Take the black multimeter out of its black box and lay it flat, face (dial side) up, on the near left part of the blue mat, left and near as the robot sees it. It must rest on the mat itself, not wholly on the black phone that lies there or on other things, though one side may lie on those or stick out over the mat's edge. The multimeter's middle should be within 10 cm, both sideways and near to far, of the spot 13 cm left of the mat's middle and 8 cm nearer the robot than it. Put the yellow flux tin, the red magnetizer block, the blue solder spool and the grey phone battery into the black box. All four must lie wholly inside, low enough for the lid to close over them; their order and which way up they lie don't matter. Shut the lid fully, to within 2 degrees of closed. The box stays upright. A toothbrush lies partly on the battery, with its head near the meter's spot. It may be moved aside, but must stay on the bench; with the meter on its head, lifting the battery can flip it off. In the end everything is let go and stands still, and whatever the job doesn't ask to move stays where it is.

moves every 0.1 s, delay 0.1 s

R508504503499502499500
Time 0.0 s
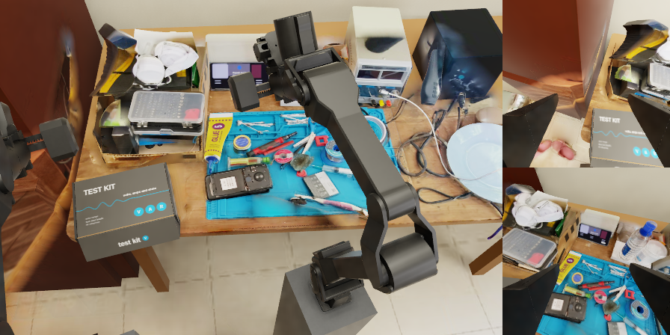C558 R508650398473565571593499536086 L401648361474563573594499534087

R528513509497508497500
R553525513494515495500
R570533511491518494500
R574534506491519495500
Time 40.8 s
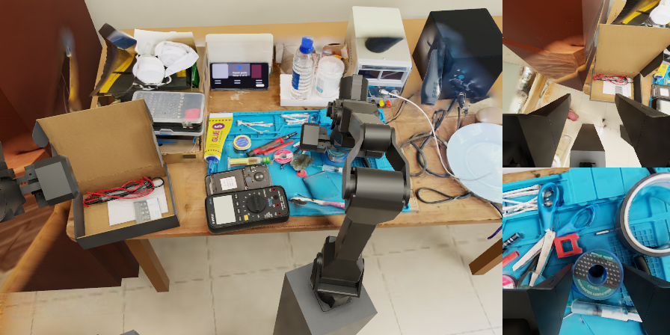C558 R552712399505592538599500486050 L412639332478579557594500535055

R500500500500500500460
R500496501
R500492500
R500488500
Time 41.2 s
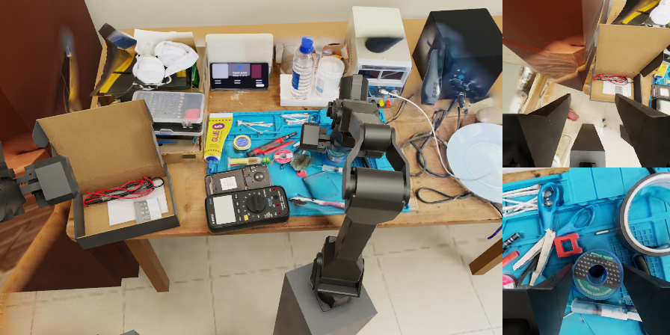C558 R552711399505593537599500486050 L412639332478579557594500535055

R500488500
R500489500
R500489500
R500488501
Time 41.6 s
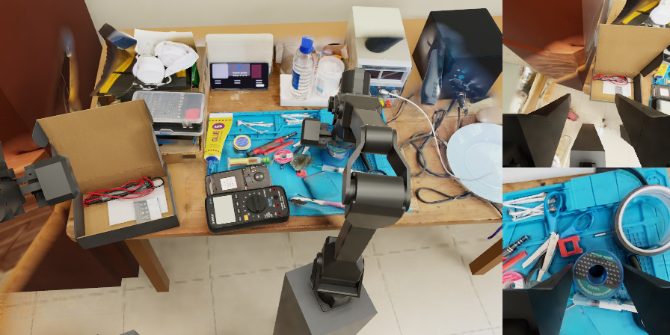C558 R552706399505593537599500486050 L412639332478579557594500535055

R500488500
R500493500
R500497500
hold
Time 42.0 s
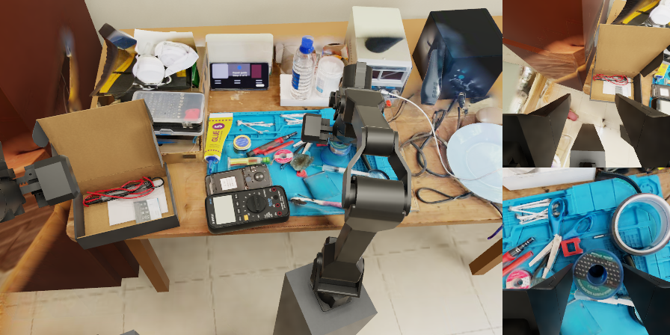C558 R552704399505593537599500486050 L412639332478579557594500535055

hold
R496499501
R485498502499498501490
R471497502497497503490
R457495500494496504490
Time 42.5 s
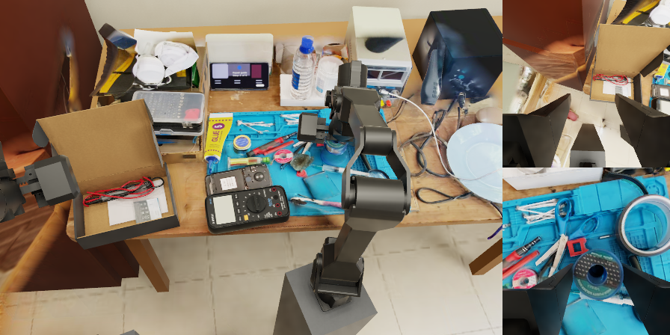C558 R544703400502594535599502489050 L412639332478579557594500535055

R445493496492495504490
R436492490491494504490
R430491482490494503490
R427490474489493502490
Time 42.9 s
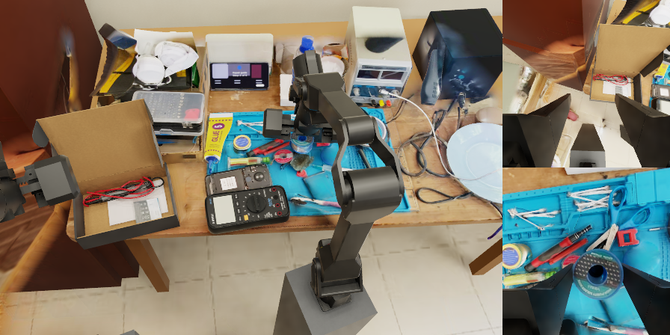C558 R522700397495597524600506496050 L412639332478579557594500535055

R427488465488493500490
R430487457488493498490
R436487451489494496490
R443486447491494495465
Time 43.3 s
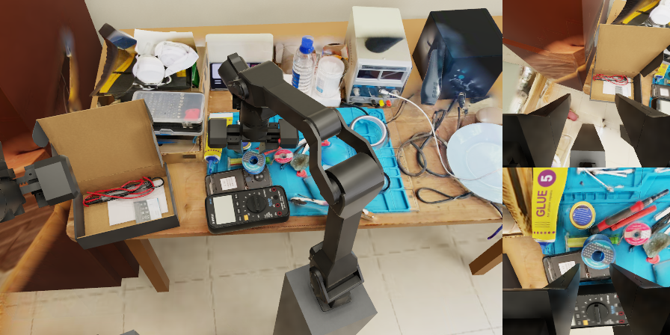C558 R493695381496600507600504505013 L412639332478579557594500535055

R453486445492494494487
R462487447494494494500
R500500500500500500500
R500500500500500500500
